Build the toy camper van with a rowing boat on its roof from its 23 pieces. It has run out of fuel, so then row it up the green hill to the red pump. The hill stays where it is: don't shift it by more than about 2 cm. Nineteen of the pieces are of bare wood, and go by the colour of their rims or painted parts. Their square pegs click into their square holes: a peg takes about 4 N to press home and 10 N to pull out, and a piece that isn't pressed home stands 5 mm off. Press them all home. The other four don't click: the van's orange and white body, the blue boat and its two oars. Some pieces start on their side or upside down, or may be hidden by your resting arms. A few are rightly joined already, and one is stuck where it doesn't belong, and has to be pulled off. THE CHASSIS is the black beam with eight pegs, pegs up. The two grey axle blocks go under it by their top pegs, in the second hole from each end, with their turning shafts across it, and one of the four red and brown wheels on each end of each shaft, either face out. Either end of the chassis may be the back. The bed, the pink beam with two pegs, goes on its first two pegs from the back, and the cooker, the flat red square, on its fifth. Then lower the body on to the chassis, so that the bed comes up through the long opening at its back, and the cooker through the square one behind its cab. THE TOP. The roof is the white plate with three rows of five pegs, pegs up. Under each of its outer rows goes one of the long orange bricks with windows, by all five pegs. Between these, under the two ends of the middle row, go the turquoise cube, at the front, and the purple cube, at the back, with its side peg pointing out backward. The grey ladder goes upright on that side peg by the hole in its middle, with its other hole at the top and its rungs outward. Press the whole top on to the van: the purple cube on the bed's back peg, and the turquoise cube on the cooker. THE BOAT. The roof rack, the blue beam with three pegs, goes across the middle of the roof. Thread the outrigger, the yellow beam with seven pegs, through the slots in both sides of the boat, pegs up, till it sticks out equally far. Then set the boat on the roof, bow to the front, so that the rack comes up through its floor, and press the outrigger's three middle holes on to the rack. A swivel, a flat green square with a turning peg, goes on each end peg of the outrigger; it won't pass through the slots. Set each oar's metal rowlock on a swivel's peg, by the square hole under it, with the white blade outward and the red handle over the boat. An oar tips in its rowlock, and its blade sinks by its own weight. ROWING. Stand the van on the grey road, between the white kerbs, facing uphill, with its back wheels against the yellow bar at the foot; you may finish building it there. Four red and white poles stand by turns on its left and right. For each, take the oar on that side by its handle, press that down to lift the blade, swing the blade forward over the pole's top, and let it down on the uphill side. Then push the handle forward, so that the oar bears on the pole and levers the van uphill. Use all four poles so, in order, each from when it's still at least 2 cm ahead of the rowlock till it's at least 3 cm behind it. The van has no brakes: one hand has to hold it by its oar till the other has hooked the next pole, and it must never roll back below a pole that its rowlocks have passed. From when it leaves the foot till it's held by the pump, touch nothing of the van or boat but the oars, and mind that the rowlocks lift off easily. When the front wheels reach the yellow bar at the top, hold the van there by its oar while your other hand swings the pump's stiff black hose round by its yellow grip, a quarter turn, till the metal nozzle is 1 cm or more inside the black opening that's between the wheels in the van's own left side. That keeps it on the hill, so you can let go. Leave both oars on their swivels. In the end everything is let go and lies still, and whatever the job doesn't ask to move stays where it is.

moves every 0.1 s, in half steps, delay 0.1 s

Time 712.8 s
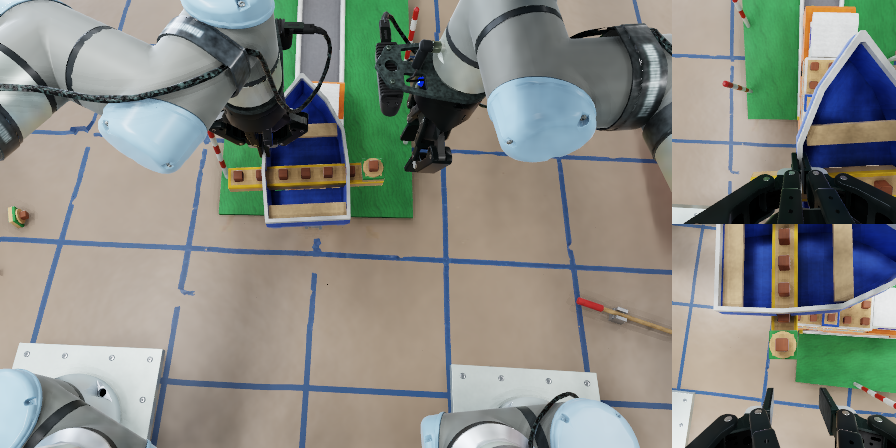C568 R525657340482598499495500600048 L474660343498599510600502500005

R538506520500506490500 L530500523503504501494
R541508520500506490500 L533502526
R543510524500506490500 L535502526504506499494
R544510525500506490500 L537504528504506499494
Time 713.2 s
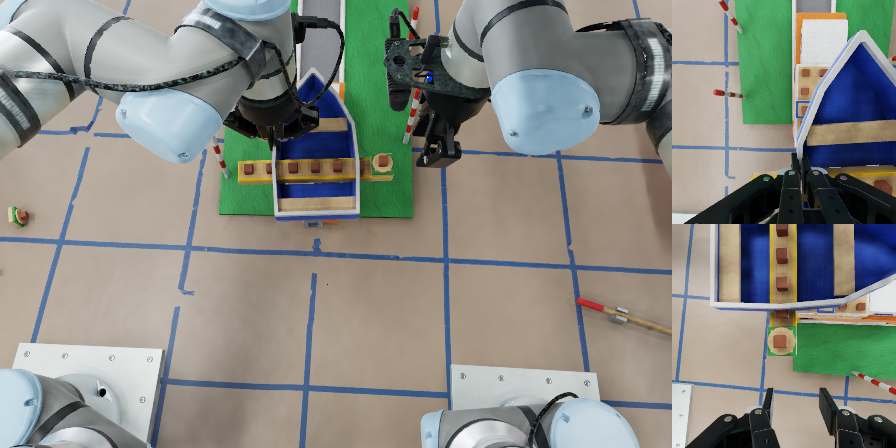C568 R530657342486599499497500600048 L478660345498599511600502498005

R547512526499506488500 L538504530503506501494
R547512526499506488500 L538504530503506501494
R546510524499504488500 L538504530503506501494
R543514524499504488500 L537506528503506501494
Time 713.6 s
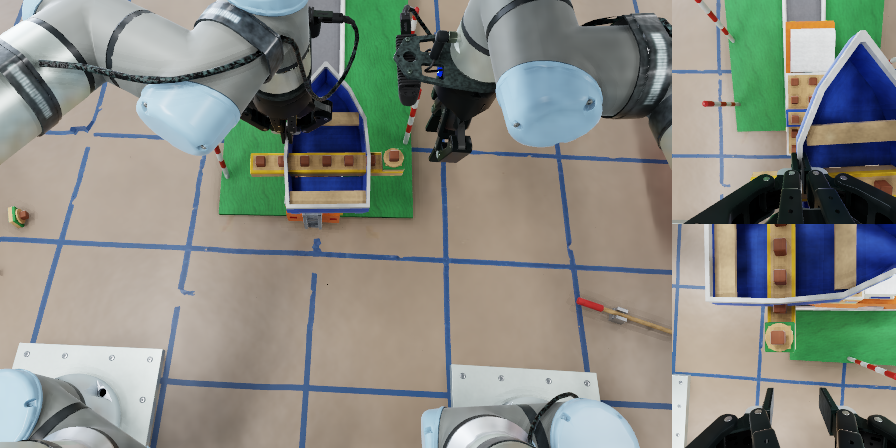C568 R535658345491600500499500600048 L482660349499599512600502496005

R543518524500504490500 L537510528504506502494
R542524522500506490500 L537514528504506502494
R540526523500506490500 L536516531504506502494
R541530520499506488500 L536518531504506499494
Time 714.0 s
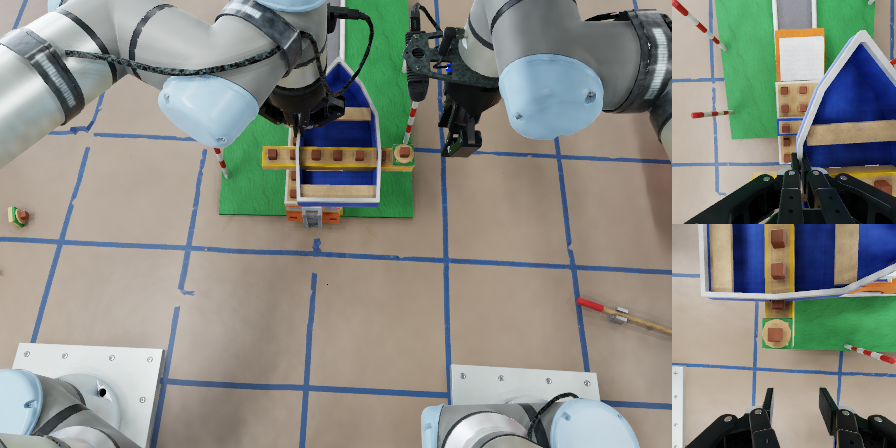C568 R540660347495600500501500600048 L486661352498599514600503494005

R533526516499504491500 L530516525
R528524512500504493500 L526522523
R524522510499502496500 L521528520
R519520506 L517526515
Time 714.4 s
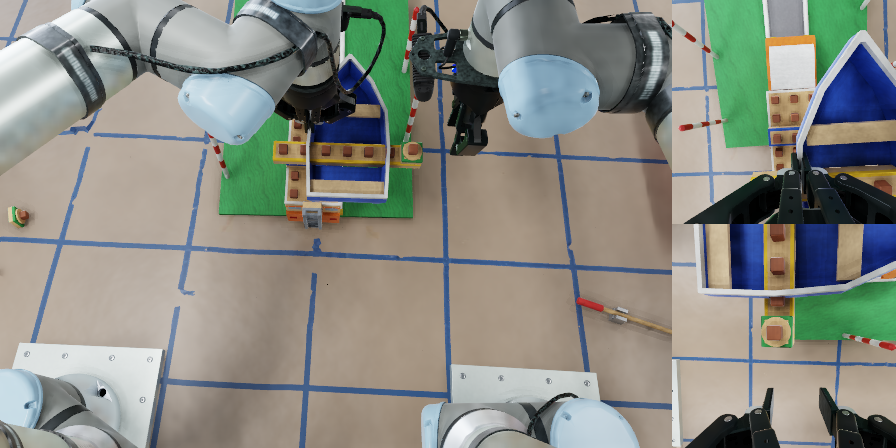C568 R544663350499600500503500600048 L490663355499599515600502492005

R523510506499504498500 L512520511
R531502506499506498500 L507514507
R536494507499510498500 L505510504
R542488508499512498500 L503506501
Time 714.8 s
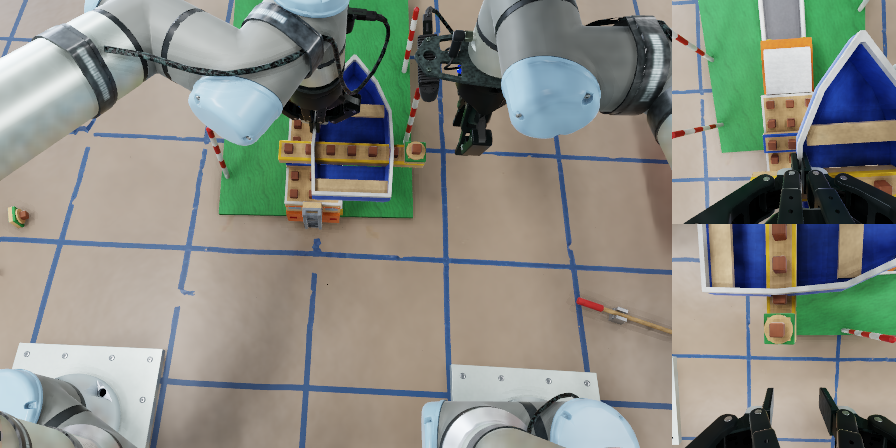C568 R546664350500600500505500600048 L491666357499599516600502491005

R539486507499510498500 L502504499
R542486508500512500500
R543490506500512500500
R547492509500512500500
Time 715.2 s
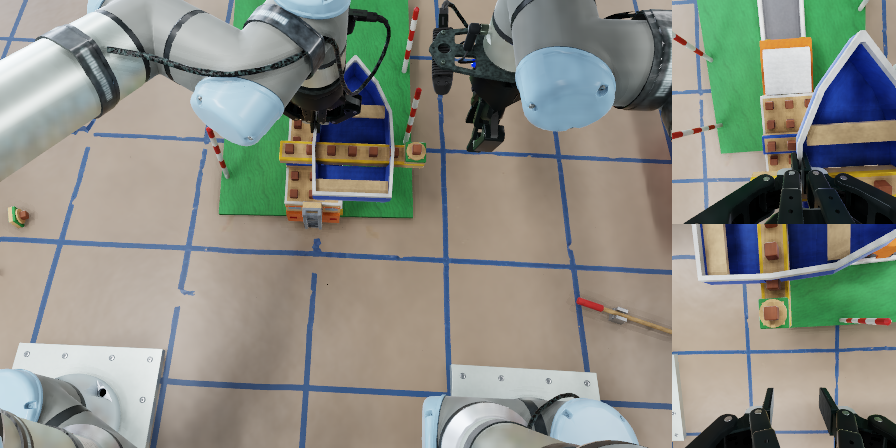C568 R551662351500600500509500600048 L492666357499599516600502491005

R547494509500512500500
R550496509500512500500
R550496509500512500500
R550496509500514500500
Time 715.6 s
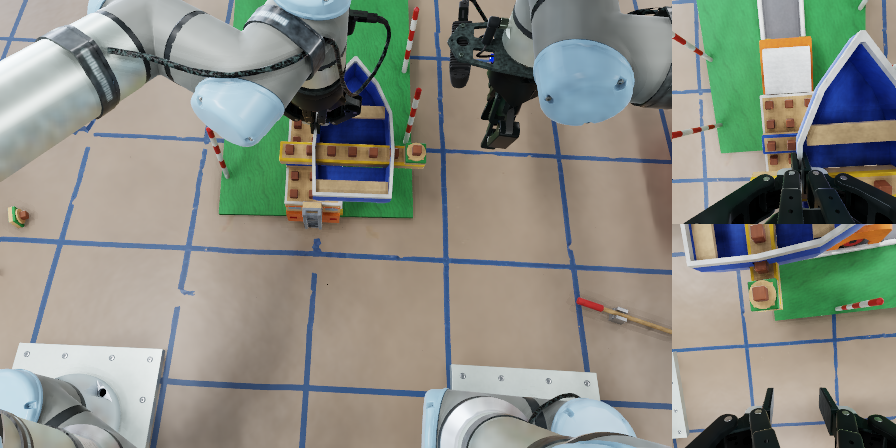C568 R556662352500600500514500599048 L492666357499599516600502491005

R545498508500512500500
R543500506500512500500
R542502508500510500500
R539504507500510500500
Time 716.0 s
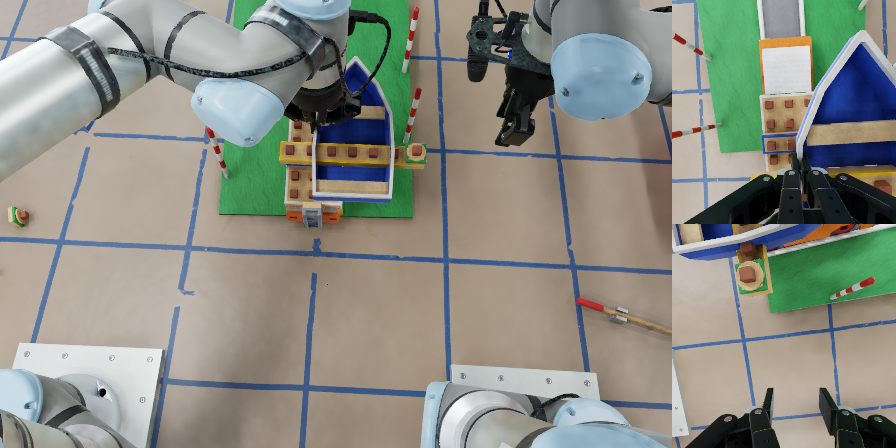C568 R562661353500600500519500598048 L492666357499599516600502491005

R536506507500510500500
R533508506500508500500
R531508506500508500500
R529510504500508500500
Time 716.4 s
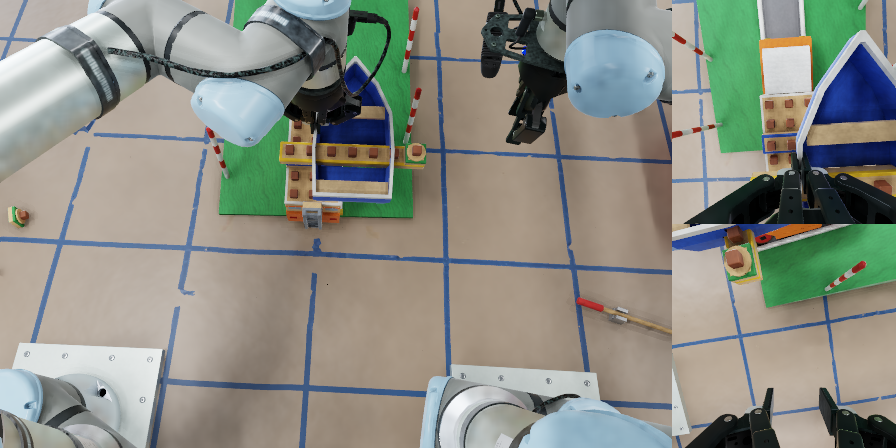C568 R566661354500600500523500597048 L492666357499599515600502491005

R527510503500506500500
R524510503500506500500
R521510502
R519508504500504500500
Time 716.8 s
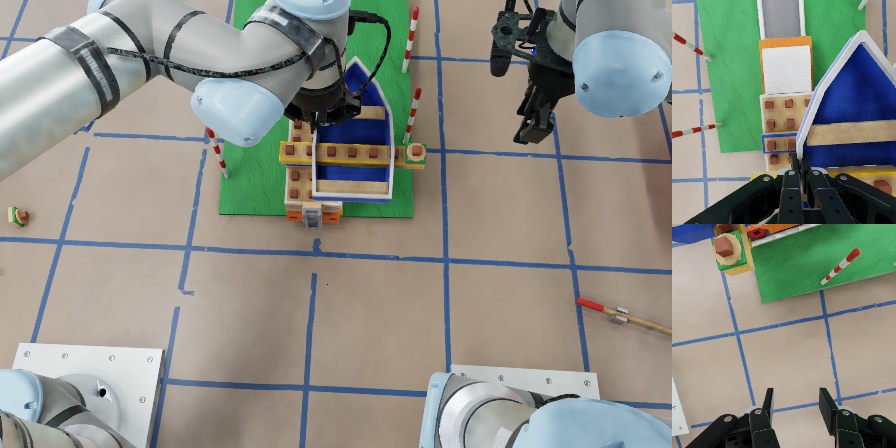C568 R569662355500600500525500597048 L492666357499599515600502491005

R516508501
R514508503498504501500
R513510501
R510512500
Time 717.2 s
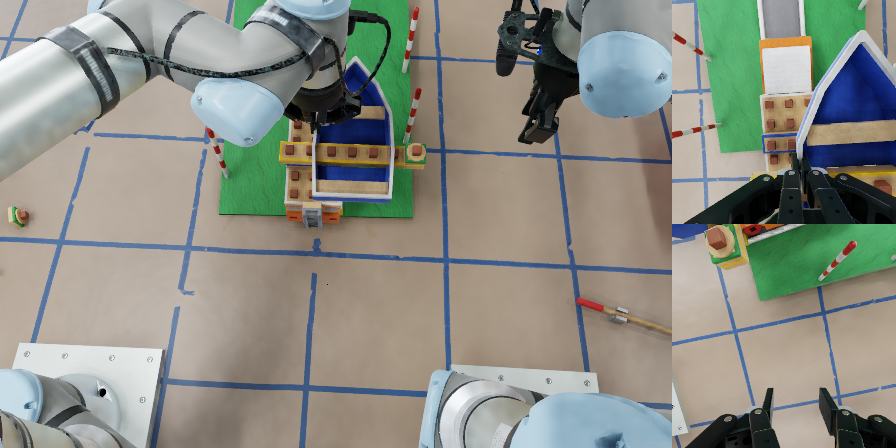C568 R571662355500600501527499596048 L492666357499599515600502491005

R510512500
R507512500
R507512500499502498500
R507512500
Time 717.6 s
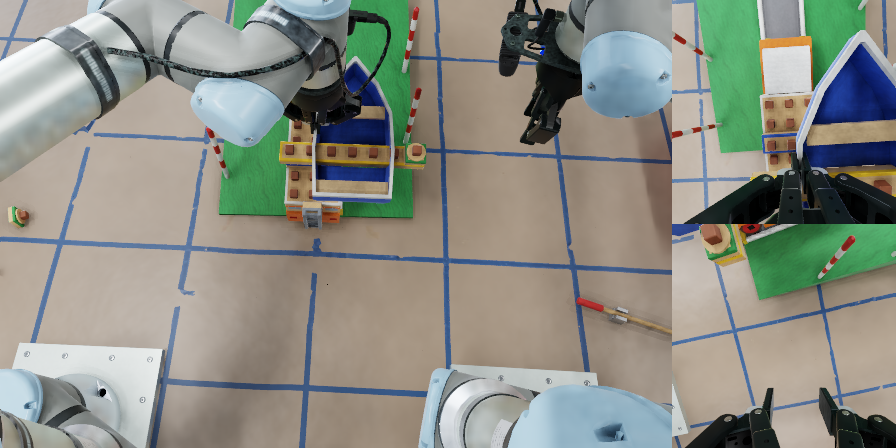C568 R572663355500600500527500596048 L492666357499599515600502491005

R507512500
R507512500
R507510500
R507510500500502500500
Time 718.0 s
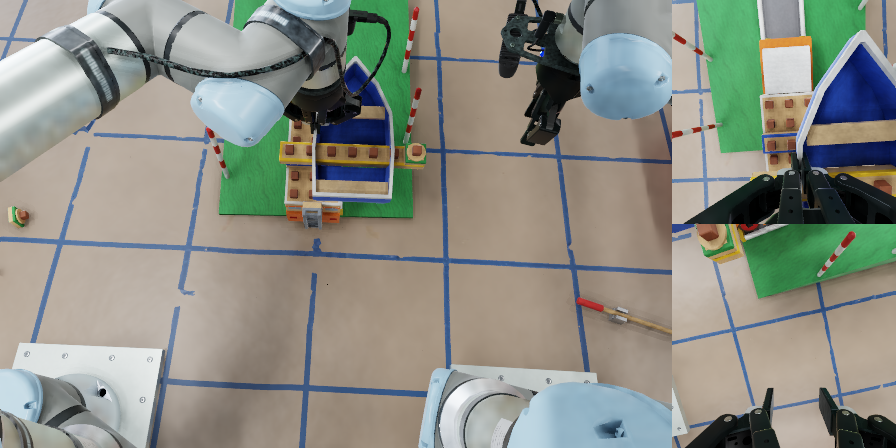C568 R572664355500600500528500596048 L492666357499599515600502491005

R507510500
R510510500
R507510500498504501500
R507510500
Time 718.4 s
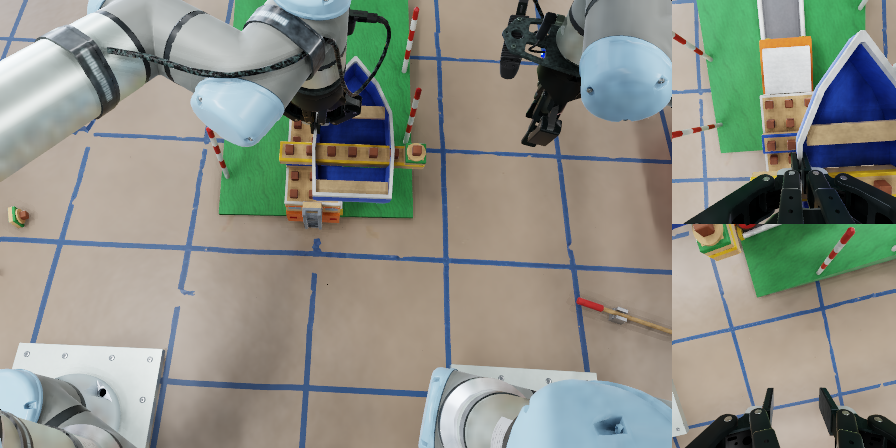C568 R573665355500600500529500596048 L492666357499599516600502491005

R504508499
R504508499
R502506499
R502506499
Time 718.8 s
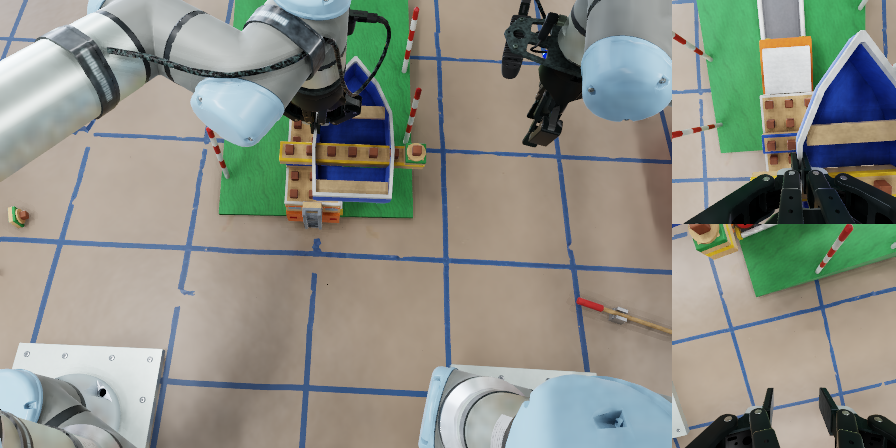C568 R574665355500600500530500595048 L492666357499599516600502491005

R502506499
R502504499
R502504499
R502504499
R502504499
R502504499
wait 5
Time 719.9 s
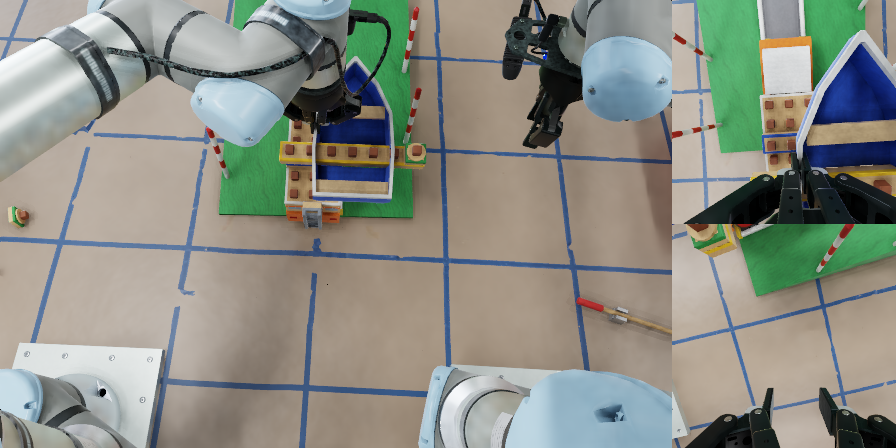C568 R574666355500600499530501595048 L492666357499599516600502491005

hold
L489500505
L478502510
L467502516
L470502513
L468504513
L466504514
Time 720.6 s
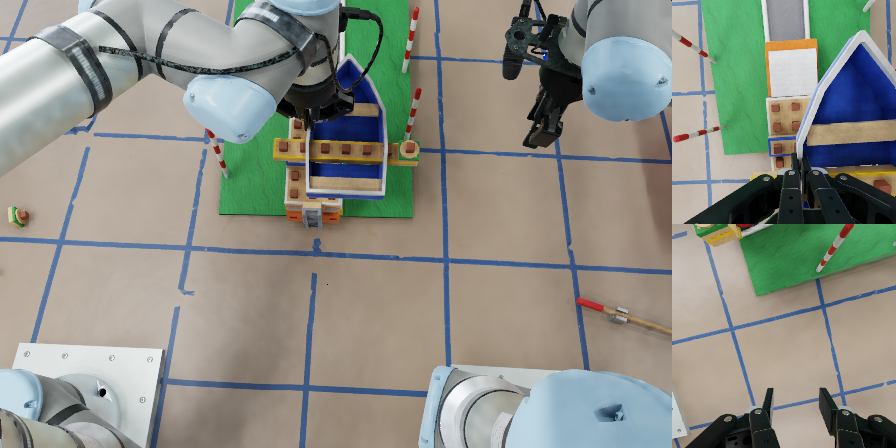C568 R574666355500600499530501595048 L489666359499599516600502491005

L460506516
L458506517
L460506516
L463508516
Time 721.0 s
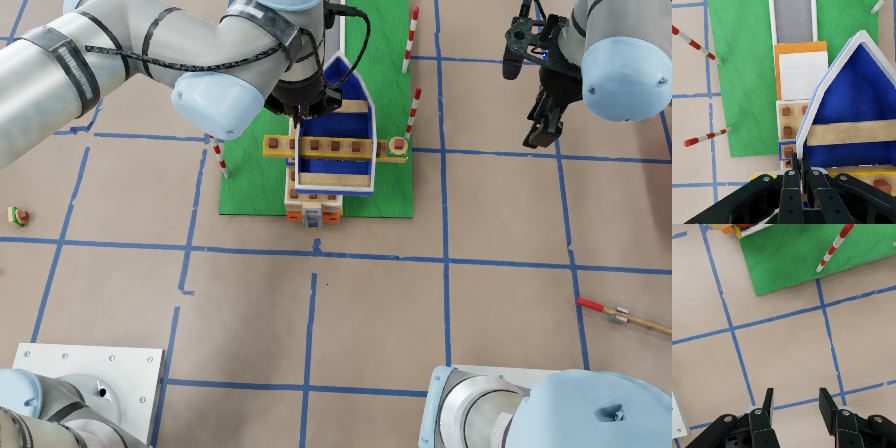C568 R574666355500600499530501595048 L485667360499599516600502491005

L466510514
L469512514
L470512513
L472512512
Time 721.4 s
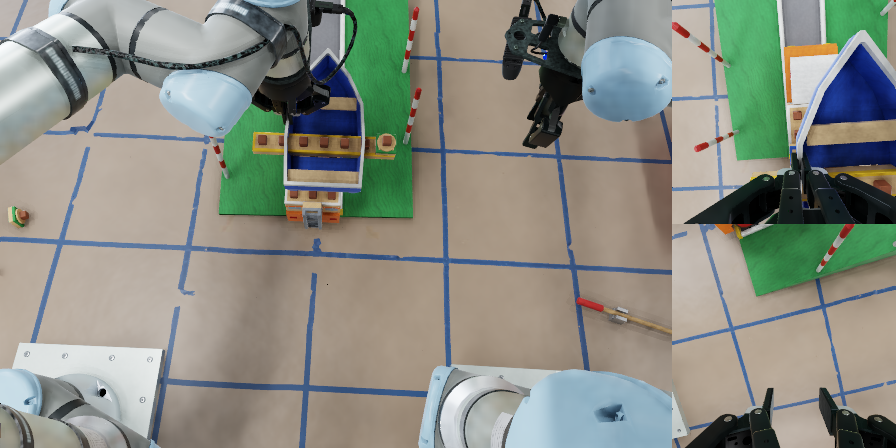C568 R574666355500600499530501595048 L480668362499599516600502491005

L474512511
L480510509
L485512506
L489514505
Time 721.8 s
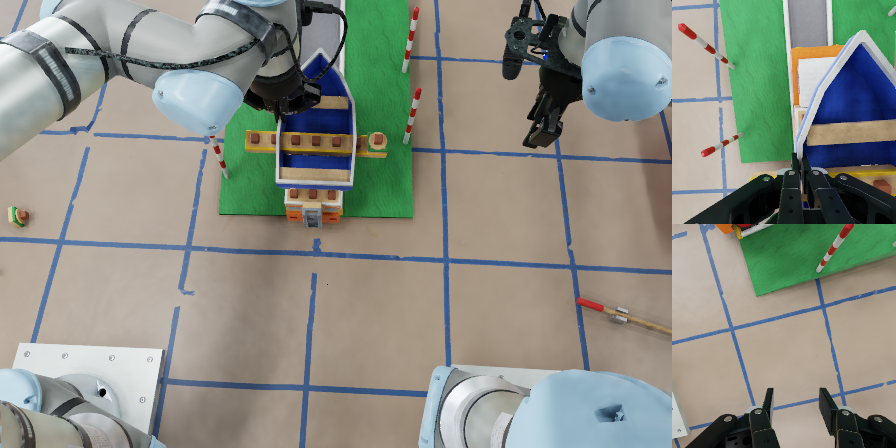C568 R574666355500600499530501595048 L477669364499599516600502491005

L493516505
L495518503
L497518502
L497518502
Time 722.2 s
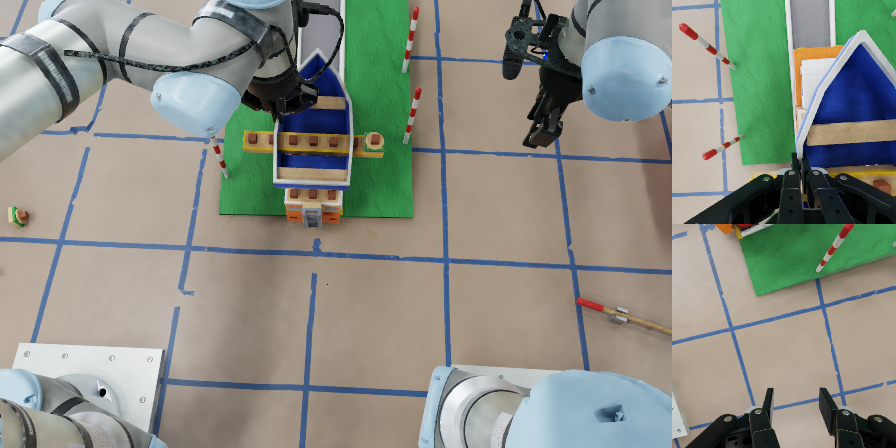C568 R574666355500600500530500595048 L476671364499599516600502491005

L498518501
L498514501
L498514501
L498512501
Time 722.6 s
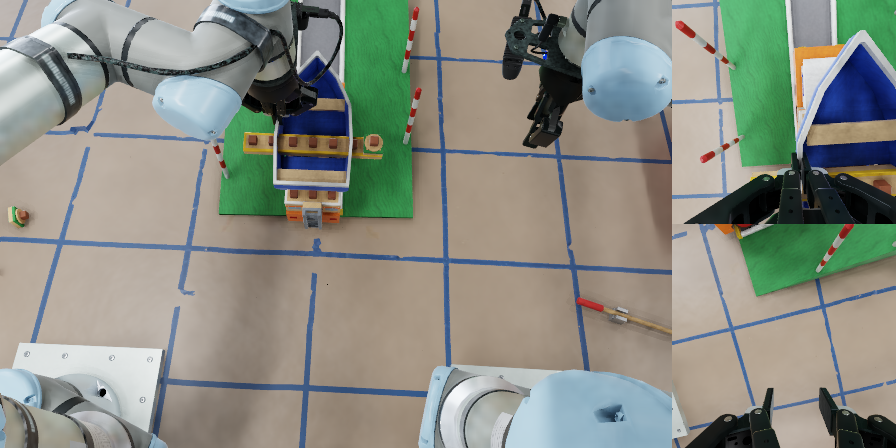C568 R574666355500600500530500595048 L476672365499599516600502491005

L498512501
L498512501
L500512500
L500512500
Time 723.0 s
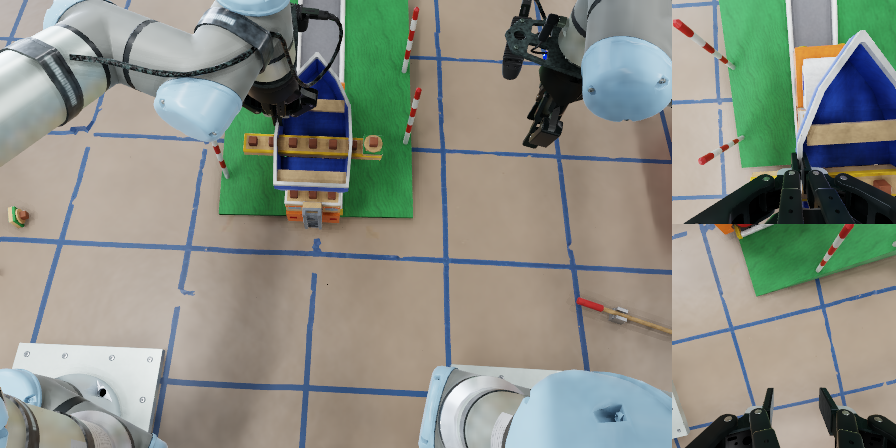C568 R574666355500600500530500595048 L476673365499599516600502491005

L500512500
L500512500
L500512500
L500512500
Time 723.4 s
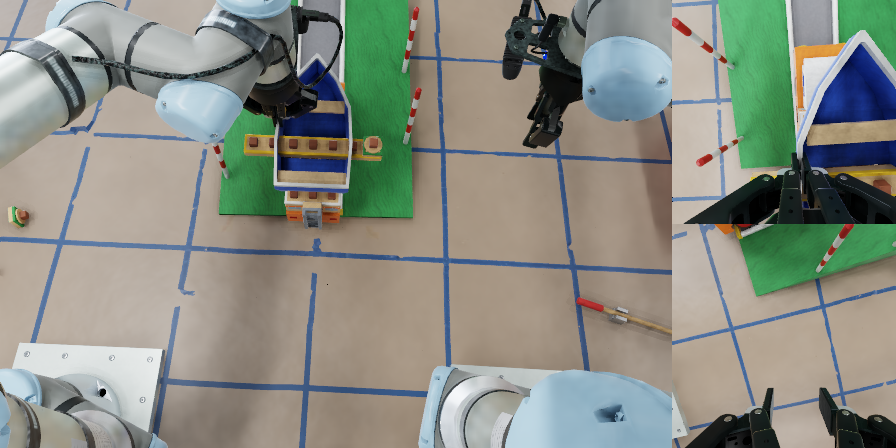C568 R574666355500600500530500595048 L476674365499599516600502491005

L500512500
L498512501
L497510499
L499508498
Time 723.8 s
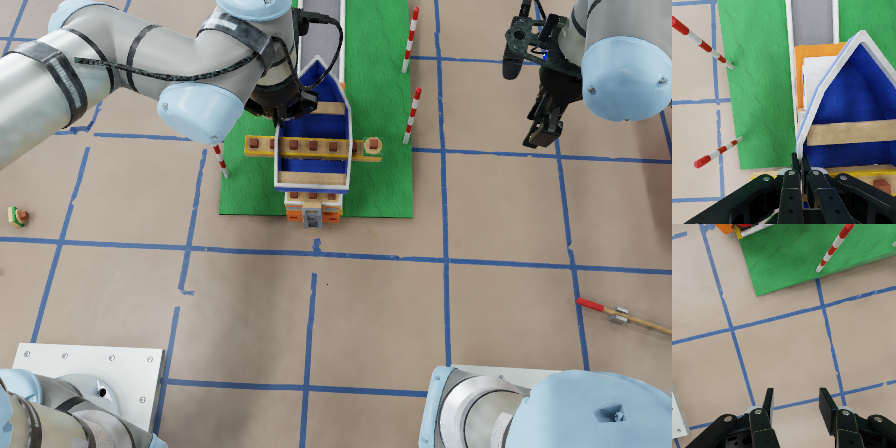C568 R574666355500600500530500595048 L476675365499599516600502491005

L499506498
L499504498
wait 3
L500504500
L500506500
L500506500
L501506502
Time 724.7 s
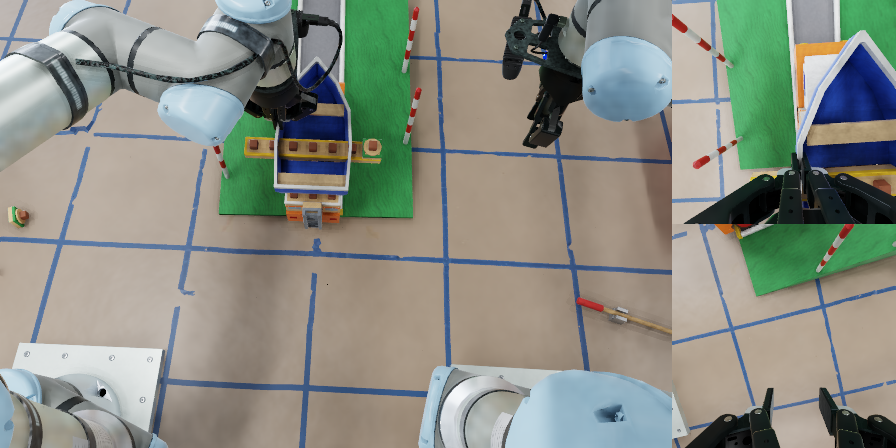C568 R574666355500600500530500595048 L476676365499599516600502491005

L501506502
L501506502
L501506502
L501506502
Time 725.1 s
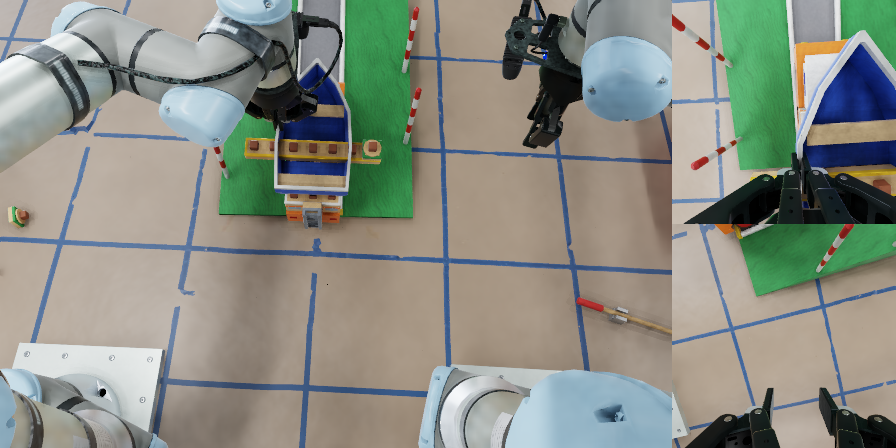C568 R574666355500600500530500595048 L476677365499599515600502491005

L499506503
L499506503
L499506503
L499506503
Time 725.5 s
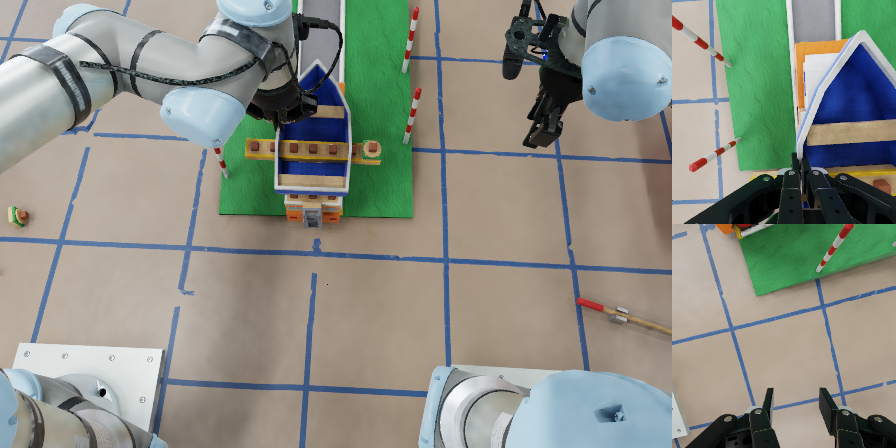C568 R574666355500600500530500595048 L476678365499599515600502491005

L500506500
hold
hold
hold
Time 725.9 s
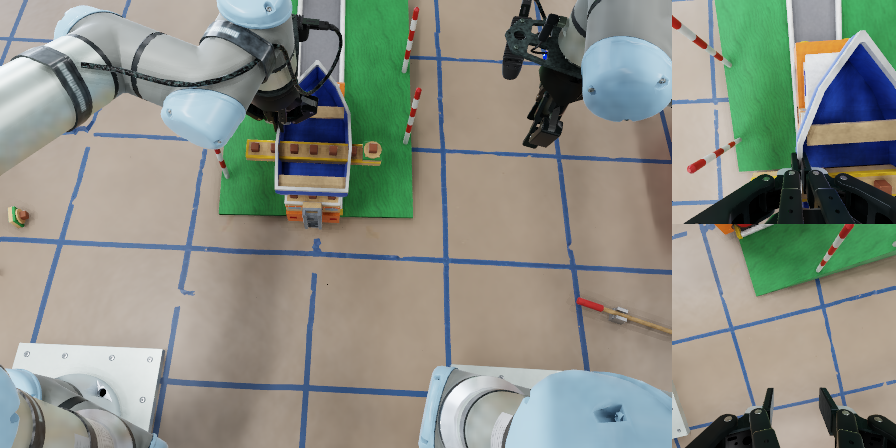C568 R574666355500600500530500595048 L476679365499599515600502491005

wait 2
L501500502
L499502503
L499504503
L499504503
L499506503
L500506500
L500504500
hold
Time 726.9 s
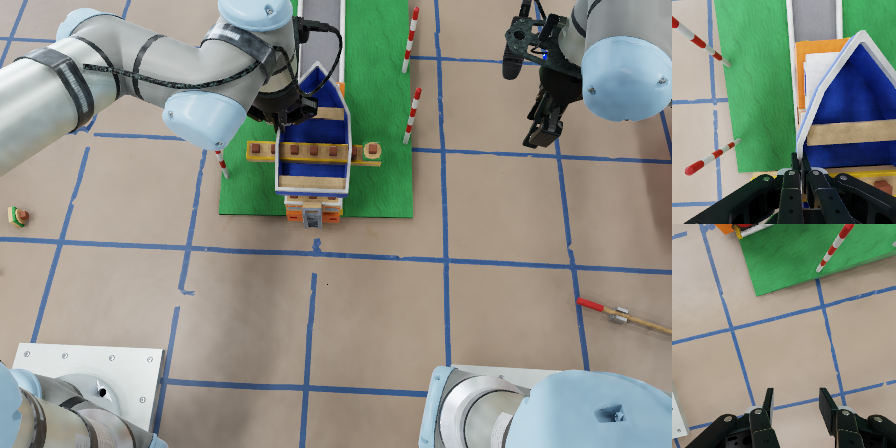C568 R574666355500600500530500595048 L476680366499599516600502491005

hold
hold
L500500500500502500516
L500500500500502500516
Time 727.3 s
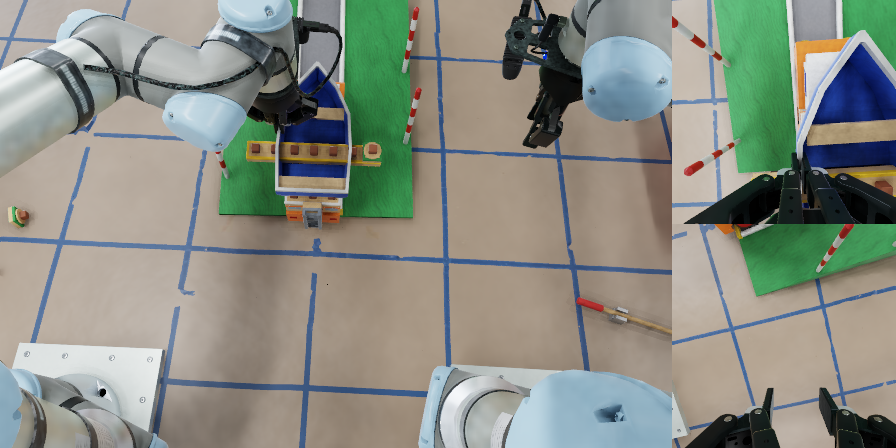C568 R574666355500600500530500595048 L476680366499599516600502491005

L500500500500502500516
L500500500500500500516
L500500500500500500513
hold
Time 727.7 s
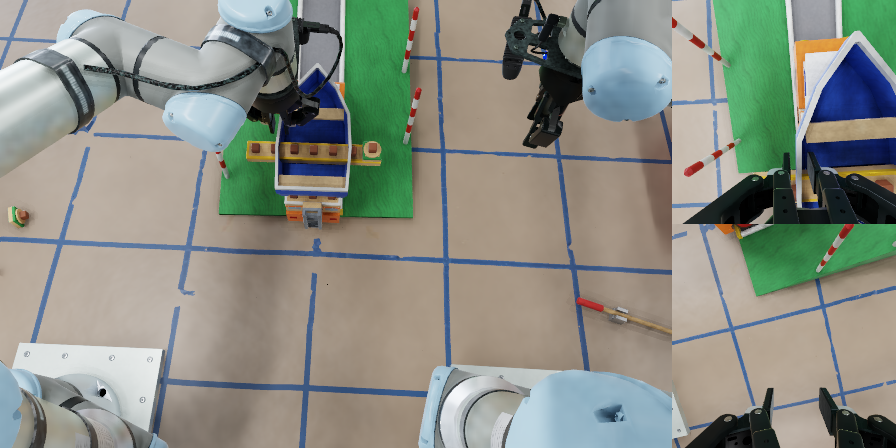C568 R574666355500600500530500595048 L476680366499599516600502491021

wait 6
L500488500
L501476497
L501474497
L499464496
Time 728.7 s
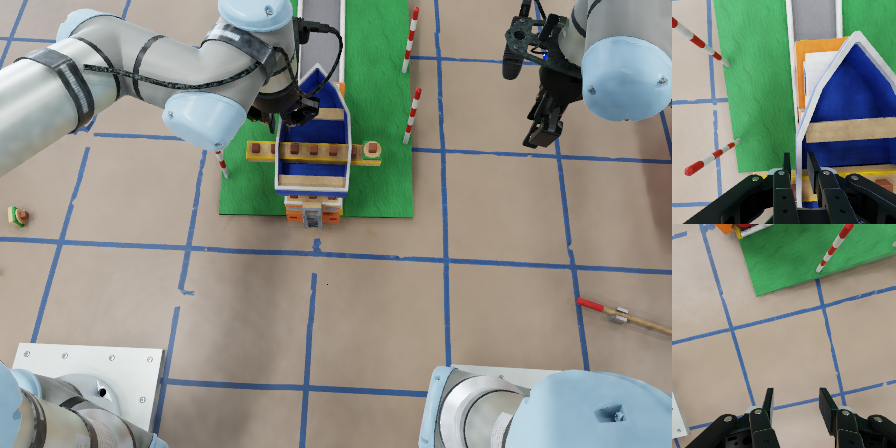C568 R574666355500600500530500595048 L476679366499599515600502491021

L501458494
L500452493
L501456494
L500454493
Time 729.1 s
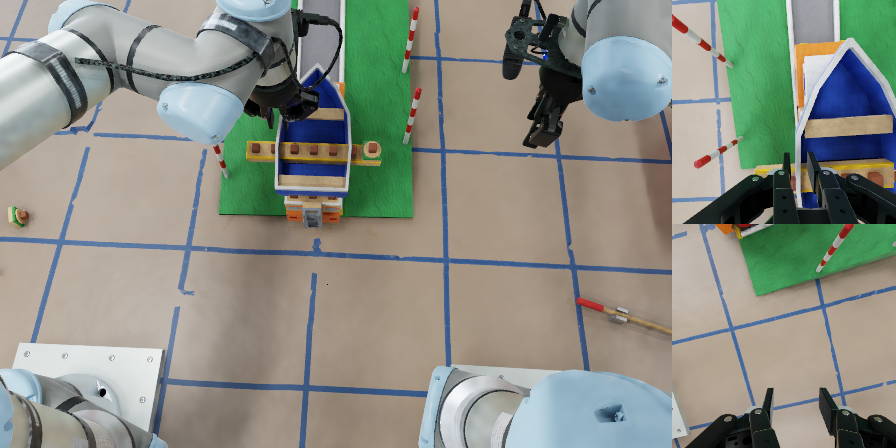C568 R574666355500600500530500595048 L476675365499599515600502491021

L502454492
L501464494
L502474496
L501484497
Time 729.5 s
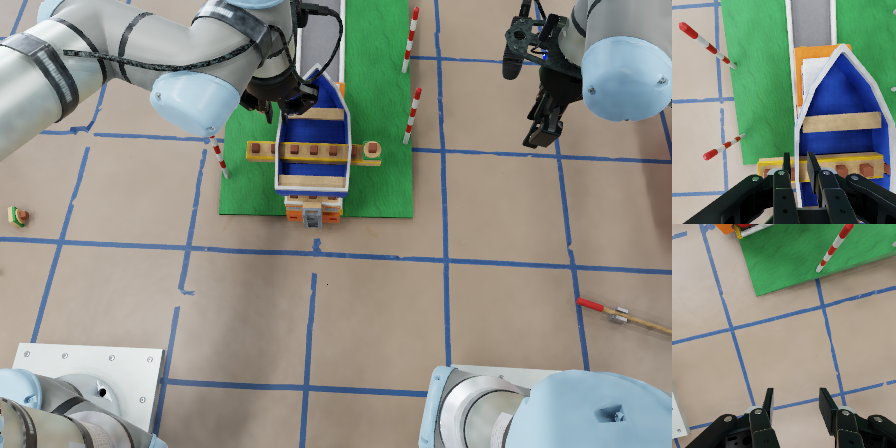C568 R574666355500600500530500595048 L476670364499599515600502491021

L502490499
L502492499
L502494499
L502494499
L500496500
L500496500
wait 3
R493490500 L491490497499502498500
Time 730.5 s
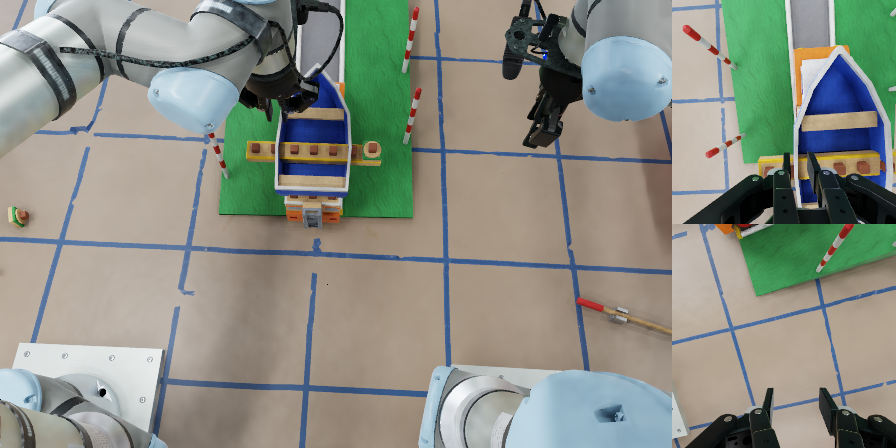C568 R574666355500600500530500595048 L476669364499599515600502491021

R487480499502498499500 L484484494497504499500
R482472498 L478480493496504501500
R473470499 L468486493493508500500
R467474498502496499500 L463490492493510500500
R461476500 L457496491491512501500
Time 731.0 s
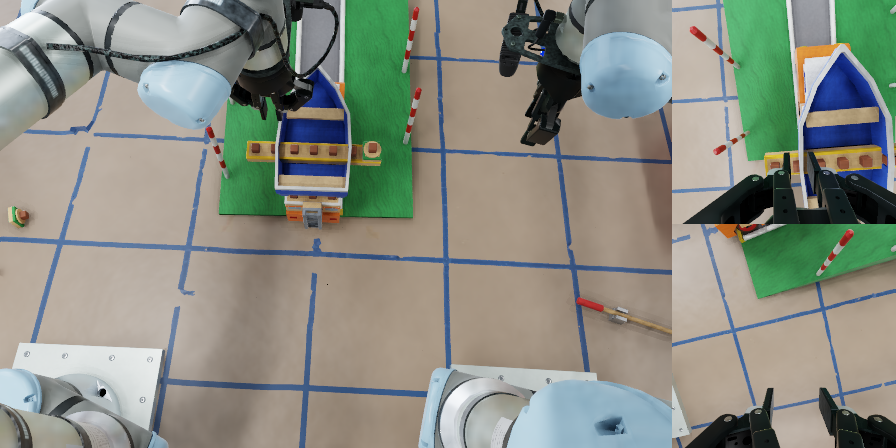C568 R572664355500600500529500596048 L474667363499599514599502489021

R458480500502496499500 L454500490491512501500
R456480499 L452506490490512502500
R456482499503496501500 L452506490490512502500
R456484499503496501512 L452510490488512501538
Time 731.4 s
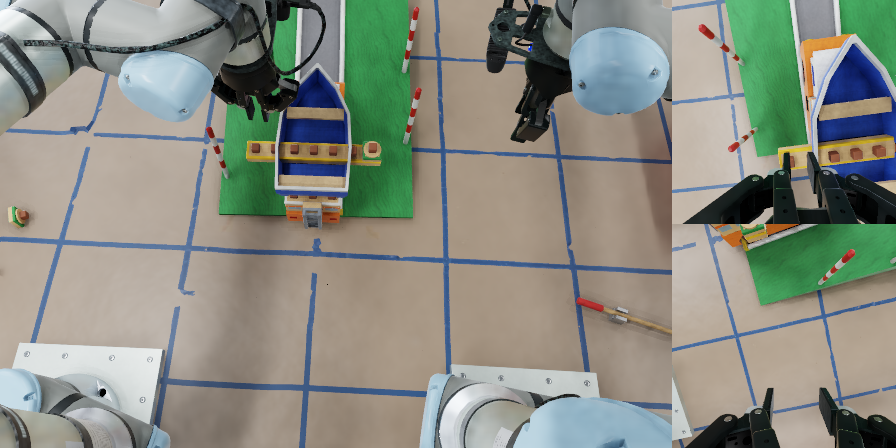C568 R567661355500600500528500596048 L469667362499599511599502484021

R456488499504496499512 L452510490488512501538
R453490499504496499512 L452512490488514501538
R453490499504496499511 L452514490490514502538
R453492499 L452514490490514502530
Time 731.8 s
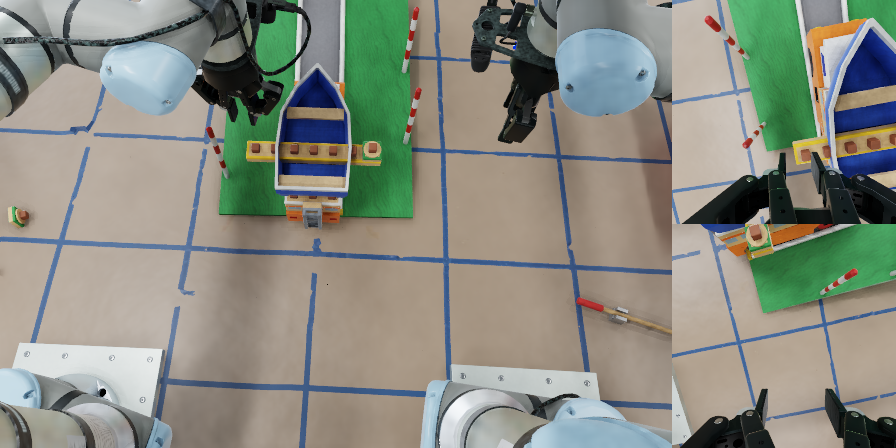C568 R562660355500600502526498596059 L463667361499600506598502478037

R453492499502496499500 L452516490490514502514
R454492500502494499500 L450516491488512504500
R454492500 L453514491490512502500
R454496500 L453516491488512504500
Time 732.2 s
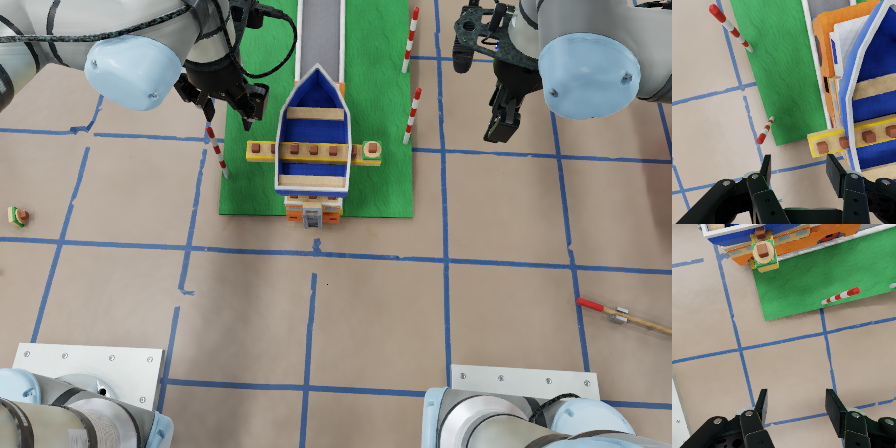C568 R556659355501600503525497597059 L457669360498600502596502473059

R454498500503496501500 L453516491490512502500
R453498499503496501500 L453516491488514504500
R451498500 L453516491488514504500
R451498500504494499500 L453518491489514505500
